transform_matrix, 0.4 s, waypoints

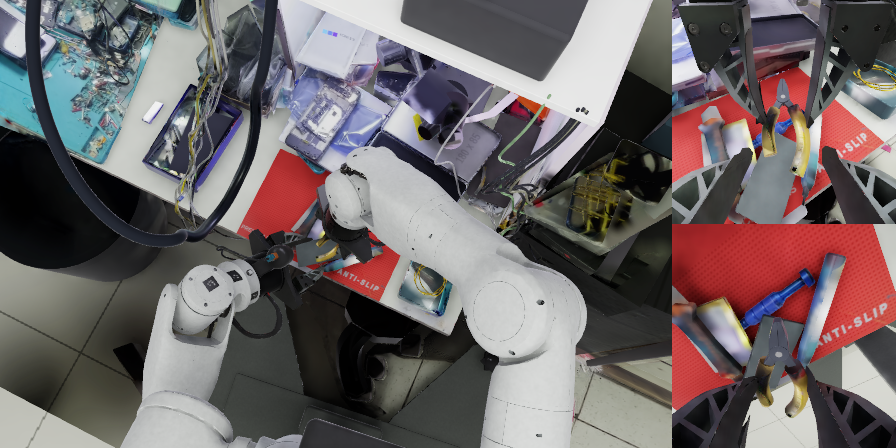R 376 126 82, -17 14 -98, -64 -77 0, 38. L 346 154 88, 61 -50 -62, -64 -77 0, 56. Camera 129 41 1261, 23 8 -97, 31 -95 0
right matrix: 0.747 -0.643 -0.166 0.376 -0.628 -0.765 0.139 0.126 -0.217 0.001 -0.976 0.082; gripper: 0.038
left matrix: 0.476 -0.636 0.608 0.346 -0.394 -0.772 -0.499 0.154 0.786 -0.002 -0.618 0.088; gripper: 0.056

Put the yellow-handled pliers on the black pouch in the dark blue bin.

right matrix: 0.747 -0.644 -0.165 0.376 -0.628 -0.765 0.140 0.127 -0.217 -0.001 -0.976 0.083; gripper: 0.000
left matrix: 0.473 -0.642 0.603 0.361 -0.396 -0.767 -0.506 0.141 0.787 0.000 -0.617 0.074; gripper: 0.016
